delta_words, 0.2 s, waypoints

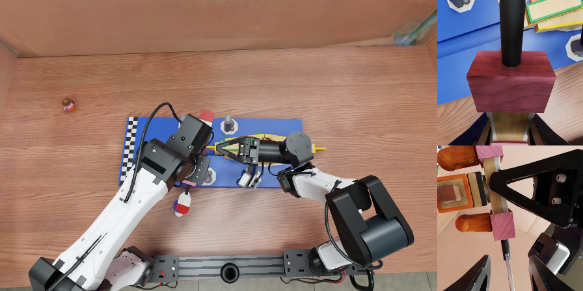R 4 680 253, -100 -5 6, 2 -90 -43, 35. L -67 708 213, 11 96 26, 95 -1 -32, 31. Camera 909, 0 93 36, 100 0 0

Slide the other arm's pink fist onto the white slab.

R right 7 down 1 near 5 tipnear 13 cw 2 tipright 3 open 1 L left 12 up 6 near 9 tipaway 8 ccw 2 tipright 8 close 14
